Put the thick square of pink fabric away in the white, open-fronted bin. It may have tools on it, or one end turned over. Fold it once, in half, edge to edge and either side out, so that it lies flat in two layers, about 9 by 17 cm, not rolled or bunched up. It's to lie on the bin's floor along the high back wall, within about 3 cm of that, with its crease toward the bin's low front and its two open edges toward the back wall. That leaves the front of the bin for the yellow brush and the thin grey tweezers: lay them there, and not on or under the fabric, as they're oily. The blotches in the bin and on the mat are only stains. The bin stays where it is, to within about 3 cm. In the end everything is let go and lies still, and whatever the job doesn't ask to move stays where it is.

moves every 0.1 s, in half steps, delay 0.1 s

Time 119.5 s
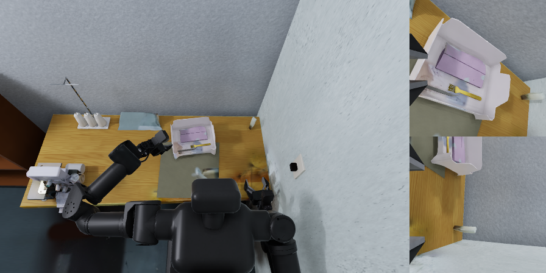C561 R565791349485524596599502515078e580750215 L457787395549570552553523419027e386747297

done
